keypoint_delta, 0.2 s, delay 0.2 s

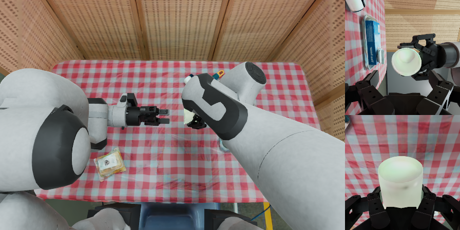R 63 693 272, -42 91 1, -3 -1 -100, 58. L -26 691 268, 100 2 -2, 2 -100 1, 85. Camera 878, -1 93 37, 100 1 0

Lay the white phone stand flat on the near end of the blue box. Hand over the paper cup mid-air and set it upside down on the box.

R537498520611522490613521499 L427498498498495501503495503
